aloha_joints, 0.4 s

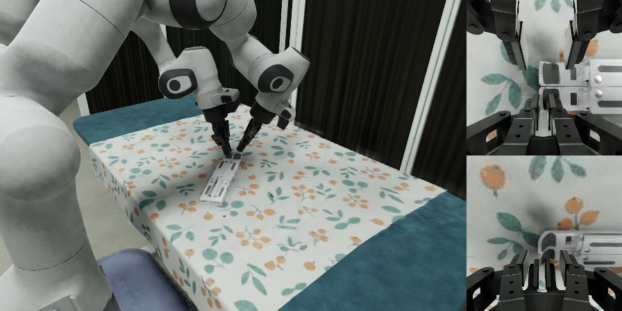R joints 10 44 8 -90 22 118 6, 585 20 57, -33 34 -88, -73 -68 2, 34. L joints 11 30 -25 -131 16 172 -22, 550 62 34, 19 -20 -96, -74 -68 0, 8. Camera 16 -750 528, 50 73 -47, 82 -57 0
[0.190, 0.528, -0.431, -2.288, 0.272, 2.993, -0.391, 0.10, 0.183, 0.764, 0.139, -1.576, 0.390, 2.059, 0.100, 0.40]

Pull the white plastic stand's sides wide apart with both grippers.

[0.190, 0.528, -0.431, -2.288, 0.272, 2.993, -0.391, 0.00, 0.195, 0.791, 0.142, -1.598, 0.401, 2.123, 0.085, 0.39]
